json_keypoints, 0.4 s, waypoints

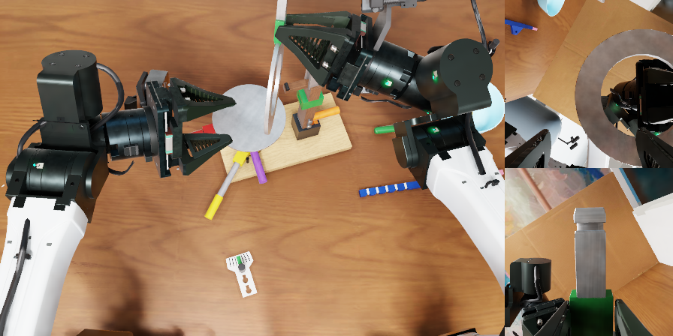R 372 -2 414, 29 94 19, 84 -16 -52, 24. L 298 75 329, 27 -93 -25, 50 -8 86, 53. Camera 35 35 898, 33 1 -94, 1 -100 0
{"right": {"points": [336.9, -114.7, 390.9, 353.3, 1.2, 425.2, 390.7, -5.7, 402.1]}, "left": {"points": [265.5, 186.4, 359.0, 316.1, 71.7, 360.5, 279.4, 77.7, 298.1]}}

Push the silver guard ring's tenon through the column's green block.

{"right": {"points": [335.8, -117.2, 396.4, 362.0, -3.3, 425.6, 379.0, -6.4, 415.5]}, "left": {"points": [265.4, 186.4, 359.1, 316.1, 71.7, 360.8, 279.3, 77.8, 298.1]}}
